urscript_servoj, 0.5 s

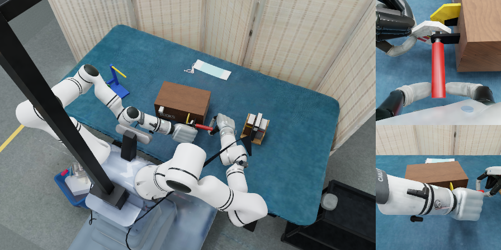R joints 6 -104 63 -97 25 21 -136, 391 -168 79, -14 63 -76, 99 15 -5, 16, tips -2 97 117, -15 113 148, -15 87 76, -34 78 72, -51 80 66. L joints -65 -106 -22 -92 23 28 144, 332 -71 57, 43 19 -89, 1 -98 -20, 7, tips 0 96 114, 21 109 145, 21 87 84, 37 78 73, 54 80 67. Camera -237 -341 1155, 48 22 -85, 42 -91 1
servoj([0.1128, -1.8121, 1.1063, -1.6909, 0.4345, 0.3719, -2.3750]) # right
rq_move(215) # right
set_thumb([-0.002, 0.097, 0.117]) # right
set_index([-0.015, 0.113, 0.148]) # right
set_middle([-0.015, 0.087, 0.076]) # right
set_ring([-0.034, 0.078, 0.072]) # right
set_little([-0.051, 0.080, 0.066]) # right
servoj([-1.1331, -1.8543, -0.3828, -1.6108, 0.3946, 0.4838, 2.5170]) # left
rq_move(238) # left
set_thumb([0.000, 0.096, 0.114]) # left
set_index([0.021, 0.109, 0.145]) # left
set_middle([0.021, 0.087, 0.084]) # left
set_ring([0.037, 0.078, 0.073]) # left
set_little([0.054, 0.080, 0.067]) # left

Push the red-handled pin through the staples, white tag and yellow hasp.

servoj([0.1028, -1.8664, 1.1187, -1.7173, 0.3822, 0.4228, -2.3768]) # right
rq_move(255) # right
set_thumb([-0.002, 0.097, 0.118]) # right
set_ring([-0.034, 0.079, 0.072]) # right
rq_move(255) # left
set_thumb([0.000, 0.096, 0.115]) # left
